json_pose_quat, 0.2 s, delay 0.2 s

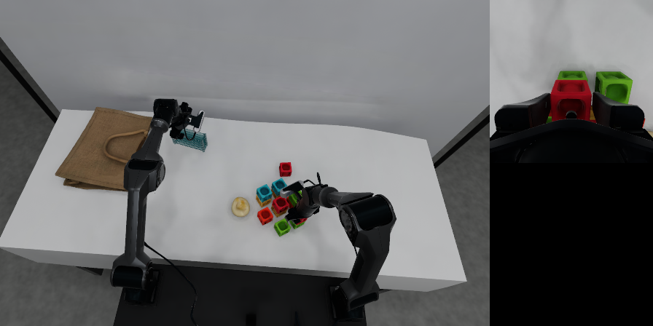R 273 -186 75, 6 4 -100, -53 85 0, 53. L 596 277 129, 38 -8 -92, 90 -21 38, 77. Camera -121 2 1101, 50 2 -86, 7 -100 2
{"right": {"position": [0.273, -0.186, 0.075], "rotation": [0.036, -0.277, 0.960, 0.009], "gripper": 0.053}, "left": {"position": [0.596, 0.277, 0.129], "rotation": [0.150, 0.768, 0.610, 0.126], "gripper": 0.077}}

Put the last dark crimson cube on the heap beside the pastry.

{"right": {"position": [0.306, -0.179, 0.128], "rotation": [0.038, -0.247, 0.968, 0.011], "gripper": 0.065}, "left": {"rotation": [0.150, 0.768, 0.609, 0.127], "gripper": 0.078}}
